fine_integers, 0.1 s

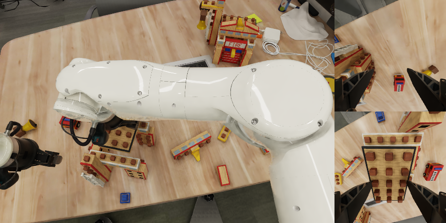R 486 15 202, 23 -11 -97, 44 90 0, 77. L 457 255 144, 24 -10 -97, 42 91 1, 81. Camera 171 -46 744, 50 -12 -86, -24 -97 0
48638,1534,20203,6474,28173,-863,7737,45680,25451,14351,6142,28184,-722,8077

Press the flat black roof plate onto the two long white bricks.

48460,5548,19608,6184,28188,-769,3572,45687,25477,14347,6158,28180,-706,8170
